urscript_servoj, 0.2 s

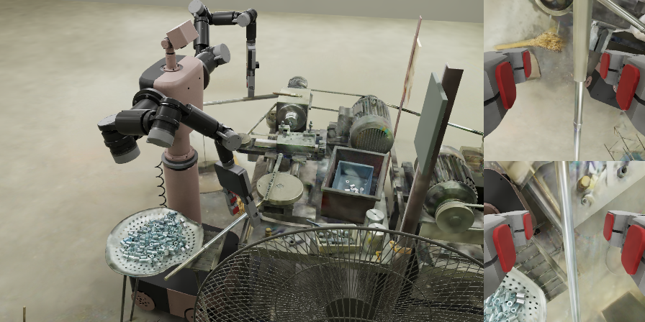R joints 17 77 126 80 -64 36 -13, 395 -213 129, 21 10 -97, 87 -47 14, 106. L joints 65 -45 98 104 44 99 -27, 104 658 246, -1 0 -100, 37 -93 0, 106. Camera 851 -1469 1318, -29 77 -56, 94 35 0
servoj([0.3018, 1.3386, 2.2076, 1.3973, -1.1199, 0.6322, -0.2190]) # right
rq_move(0) # right
servoj([1.1420, -0.7914, 1.7102, 1.8130, 0.7759, 1.7336, -0.4786]) # left
rq_move(1) # left

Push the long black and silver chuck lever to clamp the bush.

servoj([1.1304, -0.7920, 1.7137, 1.8136, 0.7750, 1.7359, -0.4776]) # left
